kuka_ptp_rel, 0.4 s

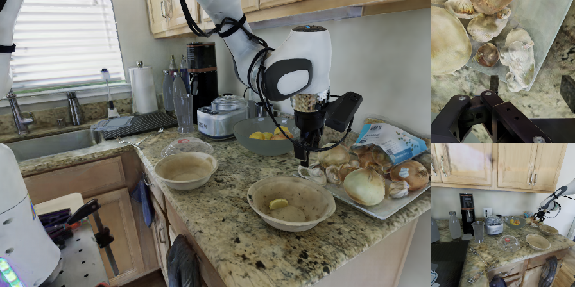R joints -20 35 12 -109 7 158 -122, 690 -95 105, 28 10 -95, -92 -24 -30, 66. Camera 122 -482 412, 51 78 -37, 83 -56 -5

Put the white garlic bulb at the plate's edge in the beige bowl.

PTP_REL {A1 1.99, A2 4.81, A3 -1.53, A4 5.58, A5 -1.08, A6 -2.92, A7 1.25}
GRIP(60.1)
